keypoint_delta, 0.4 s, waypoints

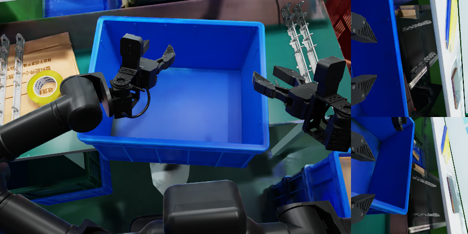R 223 734 395, -43 51 74, 90 22 37, 61. L -64 776 507, 24 50 83, 96 -1 -28, 59. Camera 1091, -2 94 35, 100 2 0

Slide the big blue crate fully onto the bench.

R460524510598553532605522470 L417466383478525498465525479
